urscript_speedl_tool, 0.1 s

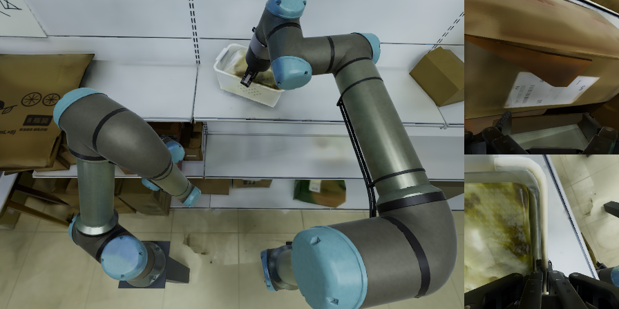R 61 568 581, -19 95 25, -45 14 -88, 5. L -334 966 620, -47 63 61, -88 -31 -36, 88. Camera 1193, 2 87 48, 100 -2 0

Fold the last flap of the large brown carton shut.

speedl(in_tool([0.008, -0.012, 0.079, -0.02, 0.00, -0.05]), a=5) # right
rq_move(255) # right
speedl(in_tool([0.038, 0.243, 0.008, 0.29, 0.14, -0.50]), a=5) # left
rq_move(0) # left
